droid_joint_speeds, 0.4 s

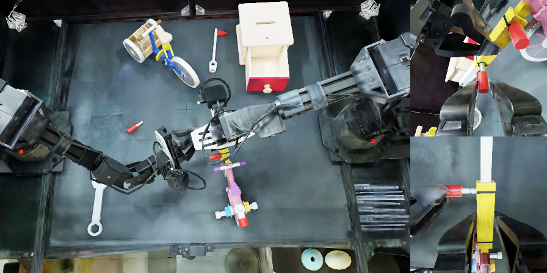R joints 11 11 8 -12 71 94, -47 -71 113, 19 4 -98, 22 -98 1, 21. L joints -26 23 34 113 64 -87, -26 -13 111, 51 -84 -16, -47 -12 -87, 13. Camera -290 -27 914, 30 0 -95, -3 -100 -1

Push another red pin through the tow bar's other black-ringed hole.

[0.00, 0.00, 0.00, 0.00, 0.01, 0.00, 1.00, 0.05, 0.03, -0.08, 0.02, -0.04, 0.04, 1.00]
